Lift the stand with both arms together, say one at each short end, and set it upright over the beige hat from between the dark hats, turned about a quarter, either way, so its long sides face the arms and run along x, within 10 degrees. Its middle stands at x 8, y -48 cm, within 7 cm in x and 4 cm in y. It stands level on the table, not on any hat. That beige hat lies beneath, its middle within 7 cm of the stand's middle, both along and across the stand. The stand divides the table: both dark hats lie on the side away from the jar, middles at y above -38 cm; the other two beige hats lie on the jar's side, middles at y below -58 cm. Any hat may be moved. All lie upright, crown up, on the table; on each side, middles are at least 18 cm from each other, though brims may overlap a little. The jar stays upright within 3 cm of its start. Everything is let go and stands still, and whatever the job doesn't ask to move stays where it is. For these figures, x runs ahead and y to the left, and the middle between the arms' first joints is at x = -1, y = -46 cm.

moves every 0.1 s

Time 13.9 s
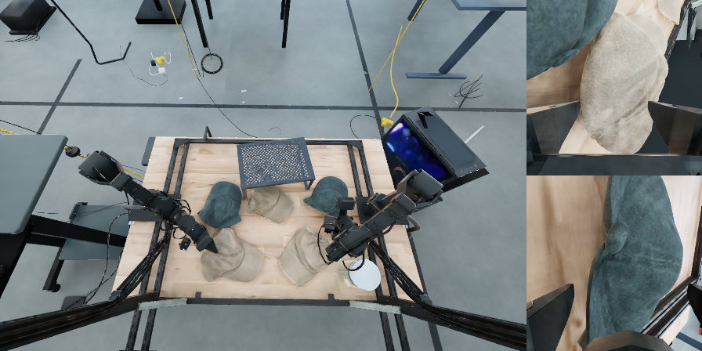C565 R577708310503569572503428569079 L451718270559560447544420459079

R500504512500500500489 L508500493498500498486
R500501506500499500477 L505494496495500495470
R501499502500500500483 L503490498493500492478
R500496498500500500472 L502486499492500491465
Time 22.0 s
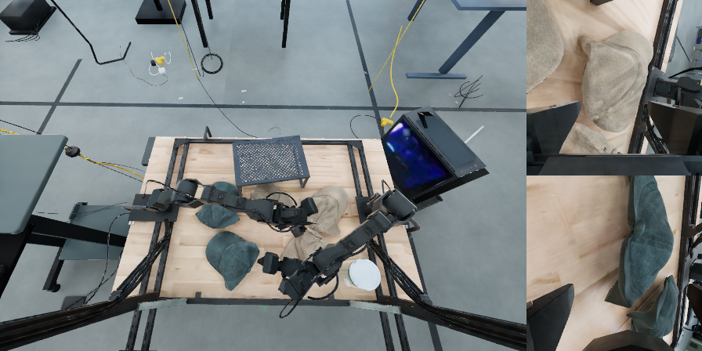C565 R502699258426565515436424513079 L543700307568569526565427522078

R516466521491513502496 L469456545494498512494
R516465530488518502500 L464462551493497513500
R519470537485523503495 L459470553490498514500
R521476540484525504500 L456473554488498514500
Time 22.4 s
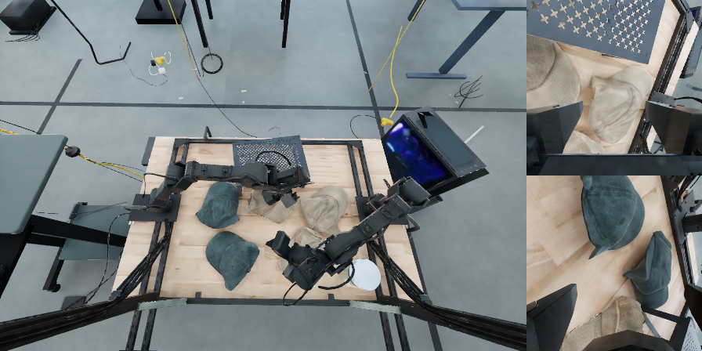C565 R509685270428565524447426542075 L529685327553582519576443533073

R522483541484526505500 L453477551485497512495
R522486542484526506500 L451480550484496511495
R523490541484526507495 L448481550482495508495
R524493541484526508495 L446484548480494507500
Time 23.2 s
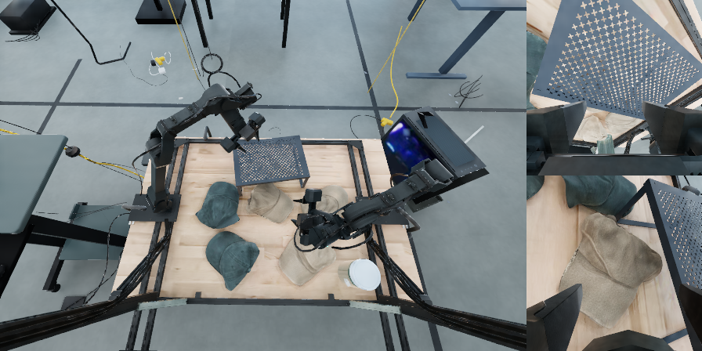C565 R528679303440565547513451586068 L486671366542588477571484569064

R527509539486527512500 L442502542476487491494
R527511538487527512495 L443507541476485489500
R528516537488526512493 L450522537480485488500
R528518537488526513495 L457534532483486488500
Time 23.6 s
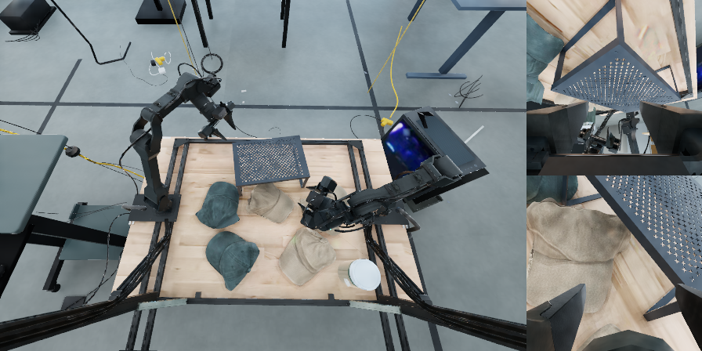C565 R539684318448564557552471580062 L464676381561570464553498585060

R527524535489525514500 L472547520489490491500
R526527534490524514500 L483552513494494494500
R522534527492520512500 L494552505498498498500
R519538522493517510500 L498549502
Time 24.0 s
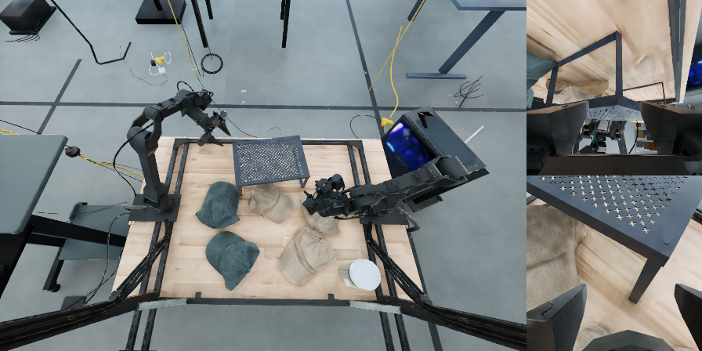C565 R549696330455563564578492562061 L458696385569563464546501589060

R512531514496511507500 L500537501
R508523509498507504500 L499527500
R504512503499503502500 L500513500
R502504501 L500505500
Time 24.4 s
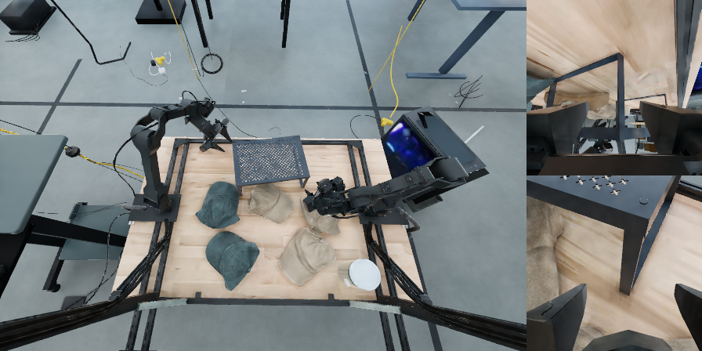C565 R552704333458562566584499555061 L458705385569563464546501589060

hold
hold
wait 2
R497502505500500500491 L505502498500500499493
R493504510500500500491 L510504495500500499493
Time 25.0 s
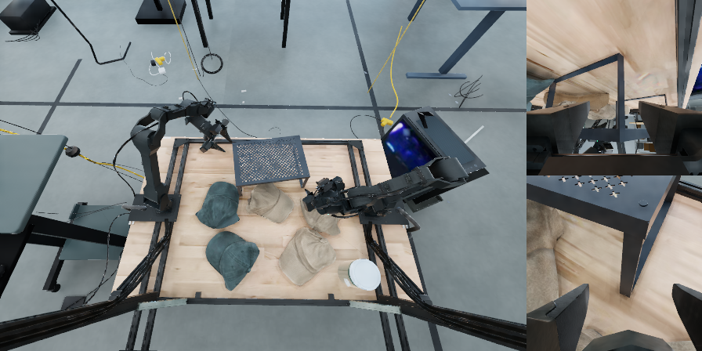C565 R551704334458562566584499555056 L459705384569562464546501589055

R489507517500500500490 L518507491500500500490
R486509521500500500494 L523509489500500500494
R488509520501500500486 L521509489500500500486
R490508517501500500488 L517507491500500500489
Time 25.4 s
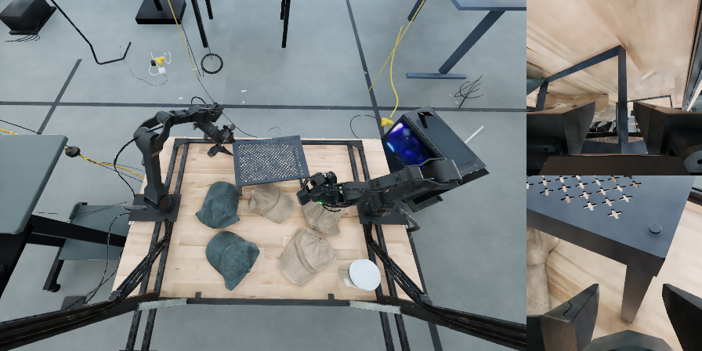C565 R546707342458562566584499555041 L467709380569563464546501589041

R495505509500500499460 L510504496500500500460
R498502503500500499462 L503501499500500500462
R499500499500499500476 L500500500500500500475
R500500500500499500486 L500501499499500500490
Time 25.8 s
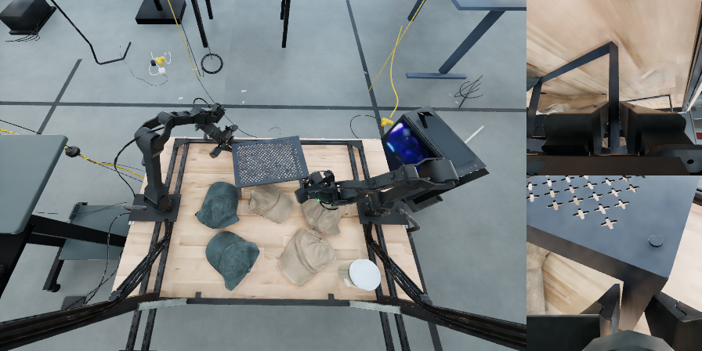C565 R545708343458562566584499555015 L468709380569563464546500589011

R501501500500500500486 L499501500499500500490
R500501500500500500486 L499500500500500500490
hold
hold
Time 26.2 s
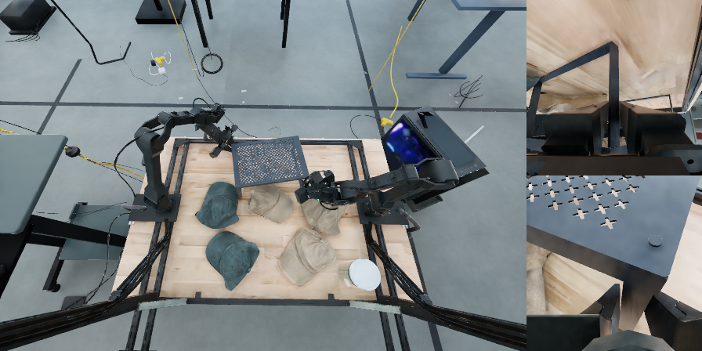C565 R545708343457562566584499555015 L468709379569562464546500589011

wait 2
R501495500 L500496499
R501490500 L500490500
R500475500 L500476500
R501464500 L500464500
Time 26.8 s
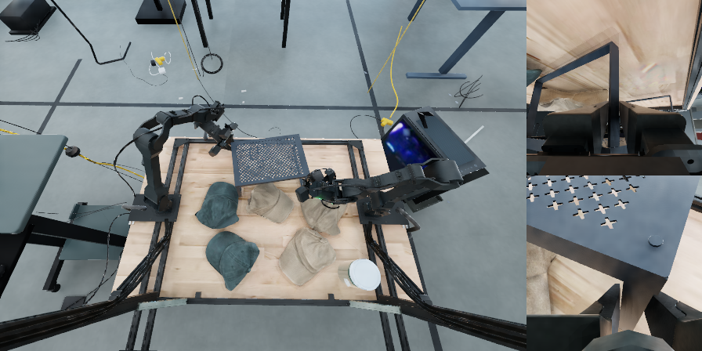C565 R545704343458563565583499555015 L468706379569563463546501589011

R501458501500499500490 L499458497500498500490
R502459502500497500490 L498458494500497500490
R504470504501495500490 L496470488500494500490
R505480505501493500490 L495480483500492500490
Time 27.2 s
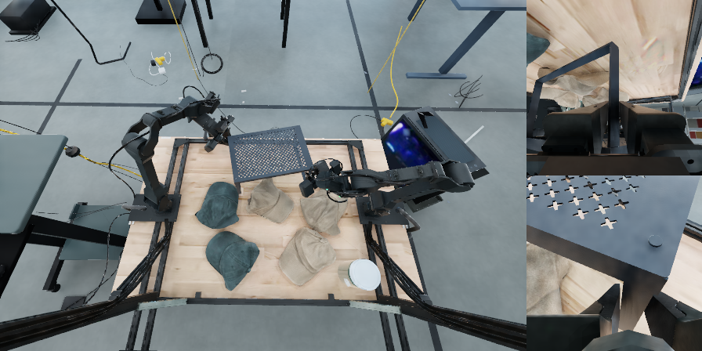C565 R546689344455563564581499558015 L467691377570563466543501591011

R505491507501490500490 L494491478500490499490
R505496508501488500490 L494496476500488499490
R505499509501487500490 L493499472500487499490
R504499510501486500490 L494498470500486499490
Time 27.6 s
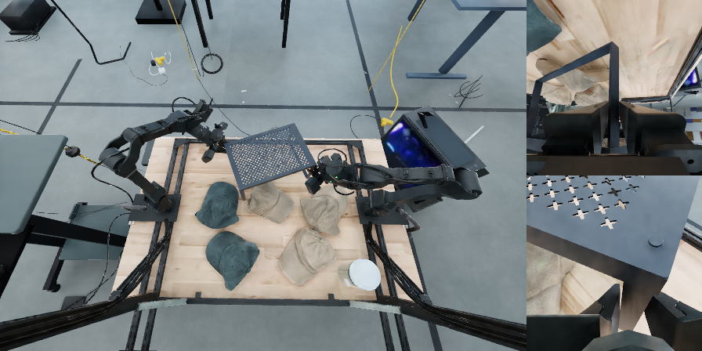C565 R548687347444563554569499572015 L465689365575563480525501597011

R503499511501485500490 L495498467500485499490
R503500512501485500490 L496499465500484499490
R501499511501484500490 L497499464500483499490
R499498512501484499490 L498498464500483499490
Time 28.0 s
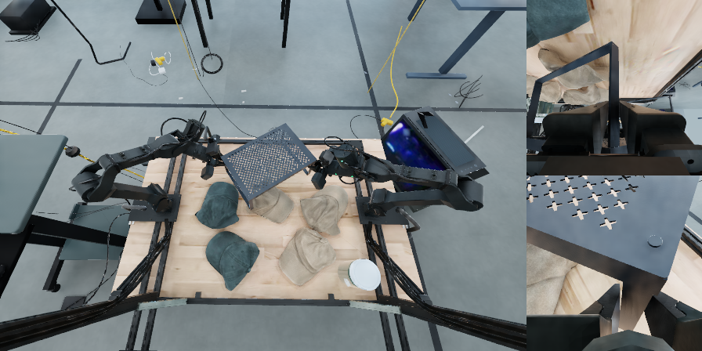C565 R548688351434563541552500585015 L463688351578563497503501600011

R498499512501484499490 L499498465500484499490
R497500511501485500490 L500499467499485499490
R497499510501486500490 L501499469499486499490
R496499509501487500490 L502498471499487499490
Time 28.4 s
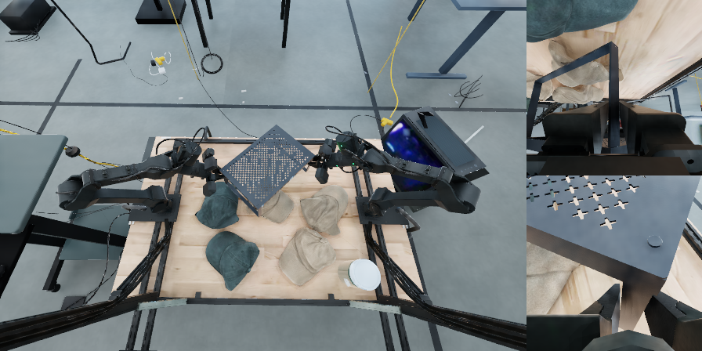C565 R547688355426563525533500594015 L463688338576563513483500599011

R495498510501488500490 L503498474500487499490
R495500509501489499490 L504499474500488500490
R494499509501489499490 L504499474500488500490
R493499508500488500490 L505498474499488499490
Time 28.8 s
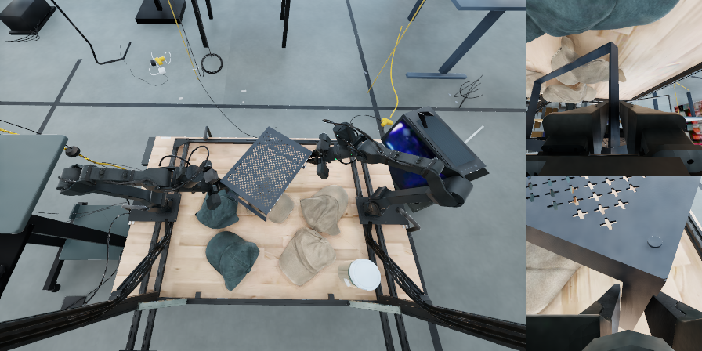C565 R544688358423563513516500599015 L465688328573563527466499594011

R491499509501487500490 L507499472499486499490
R490499509501486500490 L508498470499485500490
R487498509501485500490 L510498467499484500490
R485498508500484500490 L512498466499484499490
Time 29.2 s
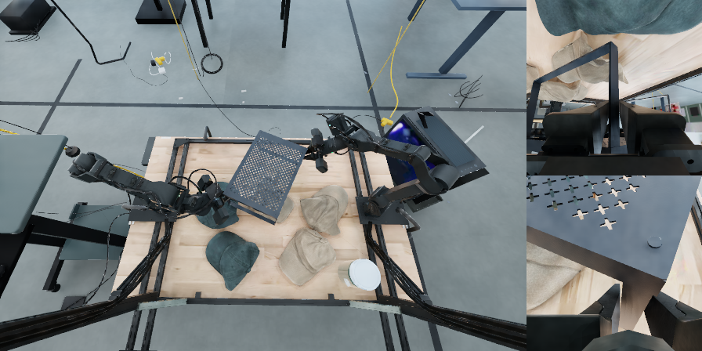C565 R540688361422563499499500600015 L467688317567563539450499587011

R484498508500484500490 L514498466500484499490
R483498507501484500490 L515498467500484500490
R483499506501485500490 L515499469500484500490
R482501504500485500490 L516499471499485499490
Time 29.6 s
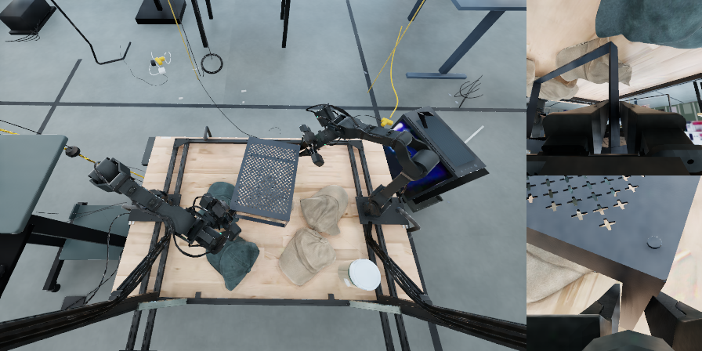C565 R533688364425563480474500597015 L474689303554563555430498571011

R483507503500486500490 L515506475500486499490
R484511503501488500490 L514511478500487499490
R488516501500491500490 L511515484500491500490
R491517501500493500490 L509516489500494500490
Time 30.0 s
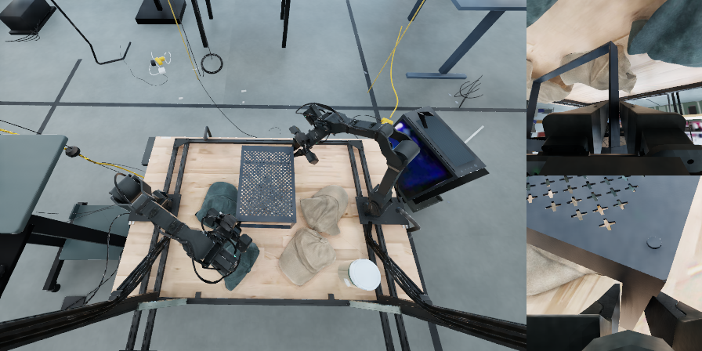C565 R528694365429563469460500592015 L478694295545563563419498559011

R496513501500497500490 L505512494500497499490
R498507500 L502507497
L501502499
hold
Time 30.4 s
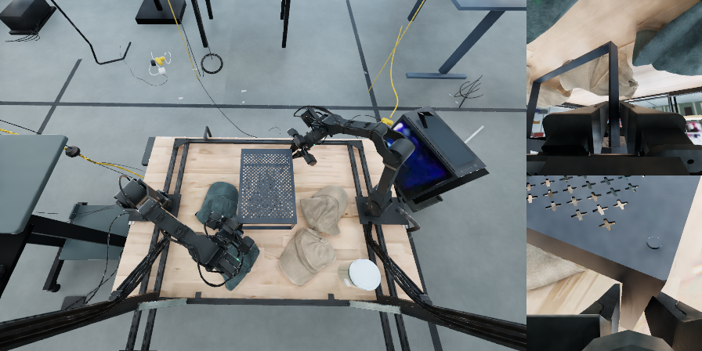C565 R527697365430563467458500591015 L479697294544563564418498558011

R500498501
R500498501
hold
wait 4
R501503500 L500504501
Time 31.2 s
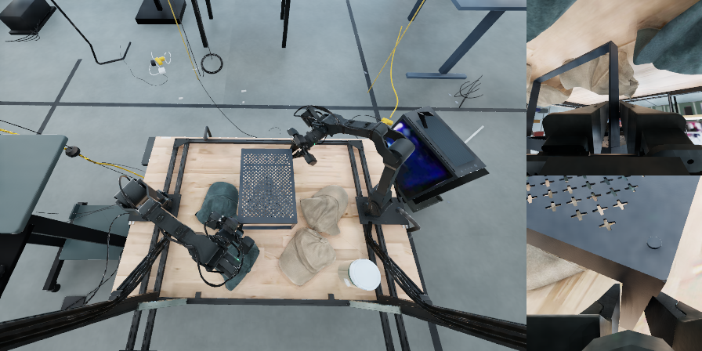C565 R527697365430563467458500591015 L479697294544562564418498558011

R502507500 L501507501
R503516501 L501515503500501500490
R503521501500501500490 L501522504
R503523501 L500524503
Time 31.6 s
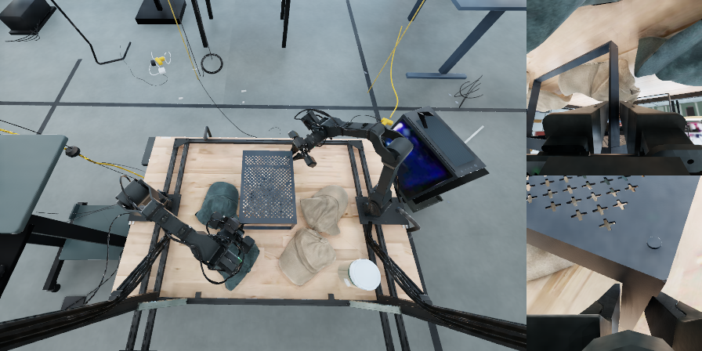C565 R528702365430563468459500591015 L480702295545562564419499559011

R501520500 L500520500
R500515500 L499515500
R500510500 L499511500
R500506500 L500507500
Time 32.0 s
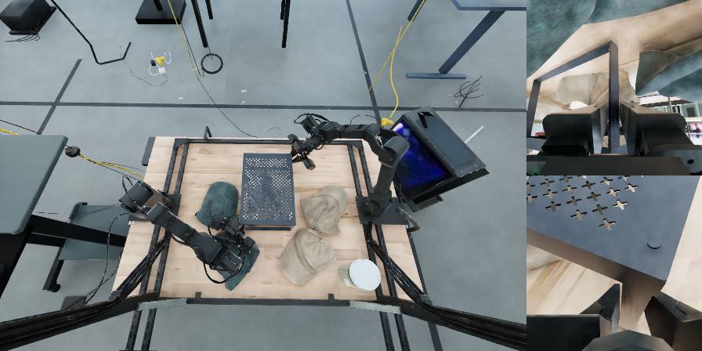C565 R528708365429563468459500591015 L480708295545562564419498559011

R500503499 L500504500
R501503499 L500502500
R501503499
R501502499
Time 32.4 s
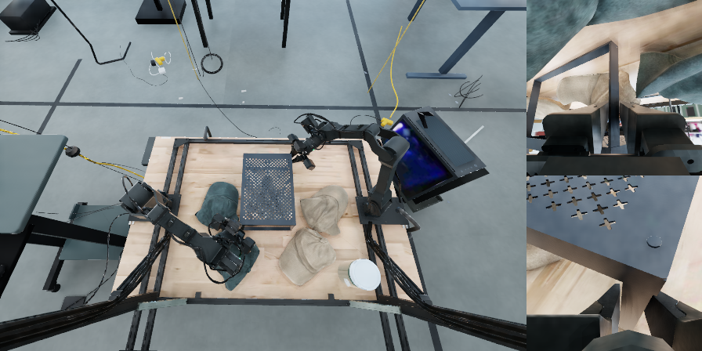C565 R528708365429563468459500591015 L480709295545562564419499559011

R500502499
R501503499 L499502501
R500502500
R501502499
R501502499
R501502499
R501503499
R501502499
R501502499
R501502499
R500502500500500499528 L500500500500501501531
R501503499500500499528 L500500500500501500531
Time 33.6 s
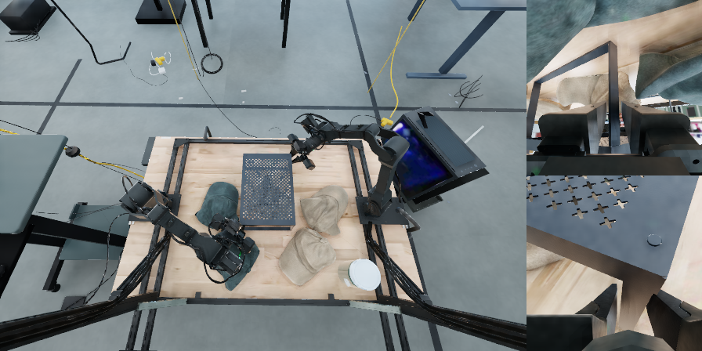C565 R528708365429563468459500591019 L480709295545562564419498559016

R500502499500500499523 L500500500500500500525
R500502499500500500505 L500499500500499499507
R501502499
R501502499
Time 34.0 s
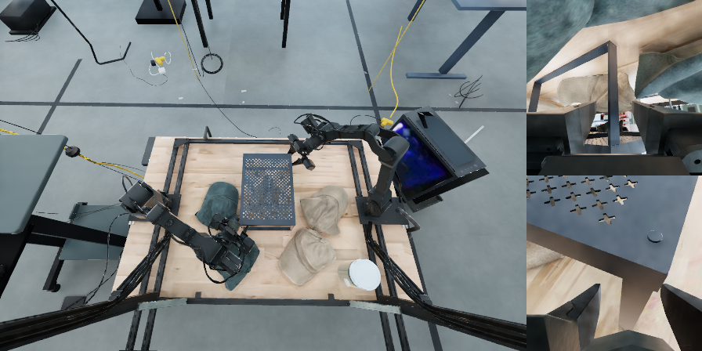C565 R528709366429563469460500591042 L479709295545562564420498559041

hold
R505498501 L498498496
R509496503 L495494492
R518491507 L489489484
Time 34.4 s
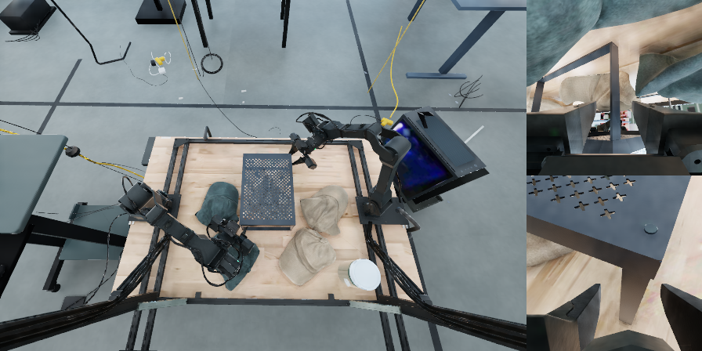C565 R530708366429563469460500592042 L479708294546562564419499559041

R524486510 L484486479
R528478511 L482477476
R528472510 L482470477
R524468509 L485467480499500501500
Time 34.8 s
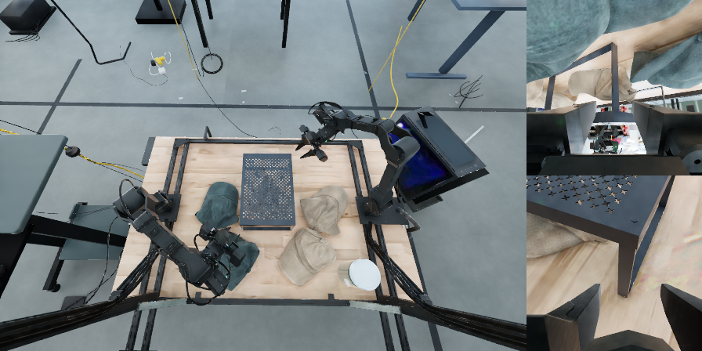C565 R540699371429563469460500592042 L472699285546561564419498559041

R520468507 L486467484
R512481503 L491478491
R505492500 L496490496
hold
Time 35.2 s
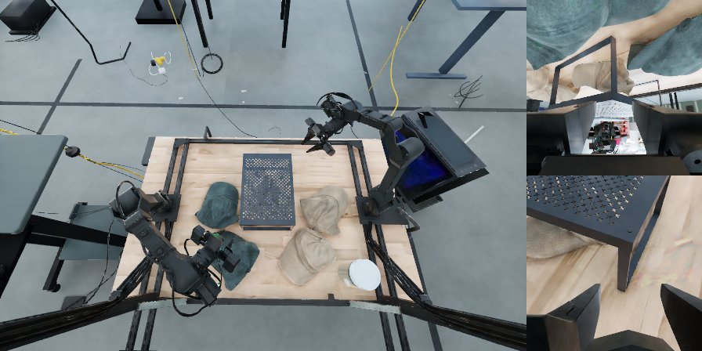C565 R545690373429562468459500591042 L469690280546562564419498559041

hold
hold
hold
hold
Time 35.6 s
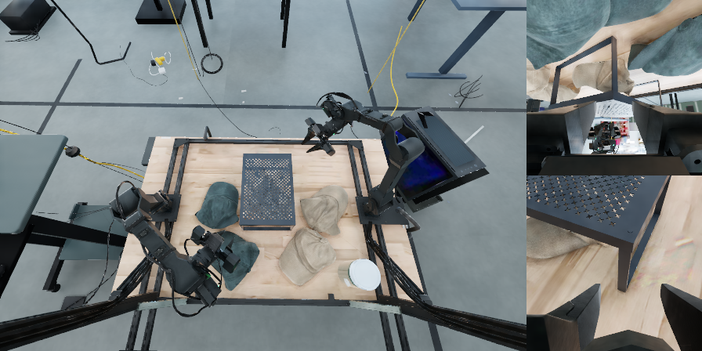C565 R545690373429562468459500591042 L469690280546562564419499559041

hold
hold
hold
hold
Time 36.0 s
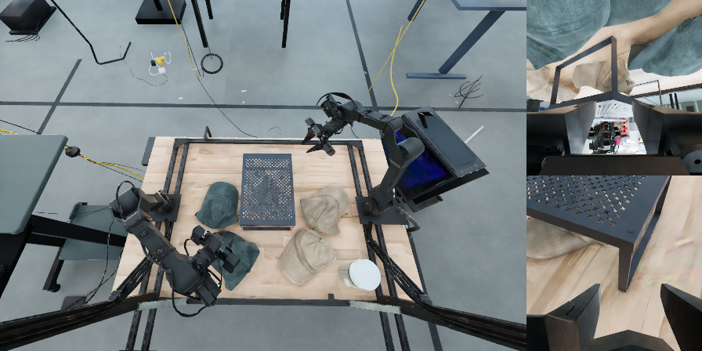C565 R545690373429562468459500591042 L469690280546562564419499559041

hold
hold
hold
hold
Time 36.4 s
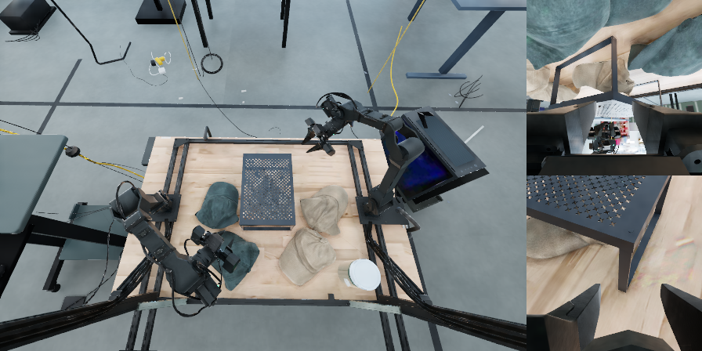C565 R545690373429562468459500591042 L469690280546562564419499559041

done
